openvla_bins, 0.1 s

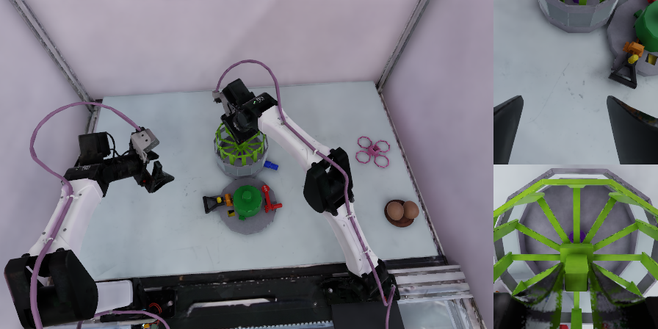R -22 -84 975, -29 10 95, 78 -55 29, 20. L -240 4 858, 70 -22 68, 61 69 -39, 83. Camera 923, -1 -49 -87

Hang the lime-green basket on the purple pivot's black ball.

128 129 130 128 128 128 22 128 128 128 128 128 128 254
